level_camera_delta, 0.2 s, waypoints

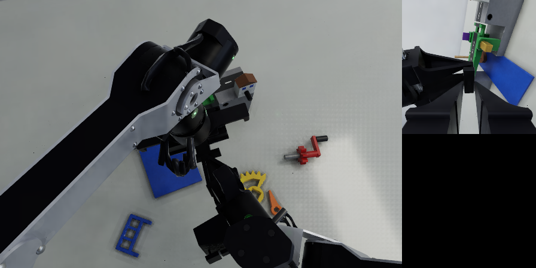R 11 482 172, -46 30 84, 25 95 -21, 16. L 0 484 210, 17 97 15, -95 20 -23, 24. Camera 636, 0 91 42, 100 0 0

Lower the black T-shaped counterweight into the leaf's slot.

R500498500500500501484 L501501499500501500514
